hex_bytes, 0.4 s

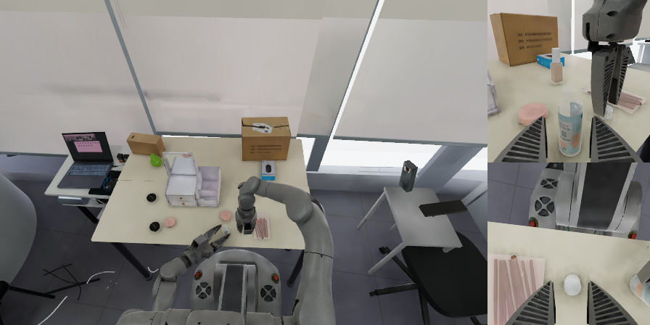R 11 1233 577, 0 100 0, -100 0 -8, 44. L -101 1216 563, 63 30 71, 75 0 -67, 59. Camera 1264, 0 77 64, 100 0 0

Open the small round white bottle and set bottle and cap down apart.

80F8004DC8018098009FB9557FC4ED8008008007F8
